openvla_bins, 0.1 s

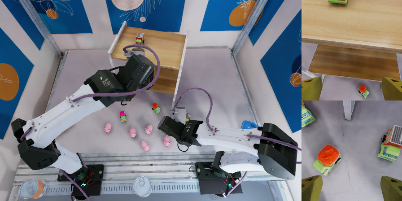R 123 120 830, 0 -11 99, 100 0 0, 64. L -44 -105 649, 13 -41 90, 99 8 -11, 63. Camera 850, -1 -50 -87

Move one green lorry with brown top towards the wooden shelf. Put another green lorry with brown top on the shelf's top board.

122 132 127 134 123 121 174 133 135 136 125 124 122 176
